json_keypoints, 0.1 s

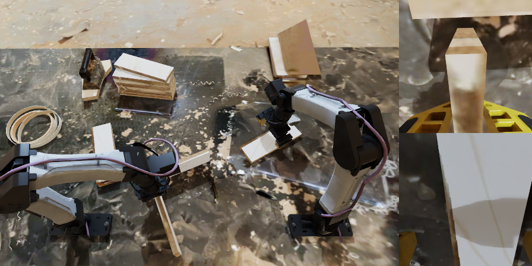R 333 -275 56, 5 5 -100, -88 -47 -7, 94. L 84 142 79, -2 -5 -100, 40 -92 4, 16. Camera -155 -11 859, 52 1 -85, 1 -100 -1
{"right": {"points": [327.2, -281.0, 175.3, 383.1, -247.6, 59.6, 283.5, -301.6, 51.7]}, "left": {"points": [86.1, 148.1, 199.0, 90.9, 125.1, 80.0, 76.3, 158.4, 78.5]}}

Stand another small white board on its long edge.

{"right": {"points": [322.5, -285.2, 170.0, 372.3, -258.6, 49.6, 270.8, -311.5, 50.3]}, "left": {"points": [82.2, 157.1, 197.3, 84.7, 147.6, 77.3, 76.6, 165.9, 77.4]}}
